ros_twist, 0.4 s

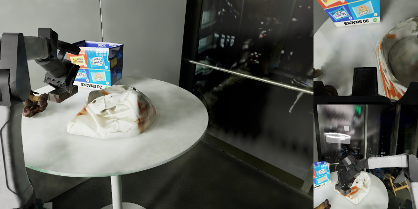R 427 268 126, 71 27 -65, 19 -96 -20, 45. Camera -141 -349 442, 84 34 -43, 39 -92 5

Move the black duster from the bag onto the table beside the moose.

twist: {linear: {x: -0.064, y: 0.032, z: -0.083}, angular: {x: 0.00, y: 0.01, z: 0.06}}
gripper: {position: 0.039}
